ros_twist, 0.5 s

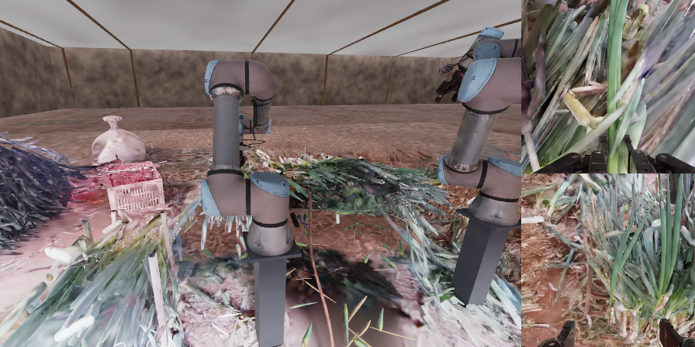R 375 -501 563, 49 0 -87, -4 100 -2, 88. L 672 484 172, -1 3 -100, -49 87 4, 20. Camera -711 627 628, 93 -19 -32, -20 -98 0

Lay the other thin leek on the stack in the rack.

right_twist: {linear: {x: 0.000, y: 0.000, z: 0.000}, angular: {x: 0.00, y: 0.00, z: 0.00}}
right_gripper: {position: 0.088}
left_twist: {linear: {x: -0.012, y: 0.007, z: 0.010}, angular: {x: -0.01, y: 0.00, z: 0.01}}
left_gripper: {position: 0.000}
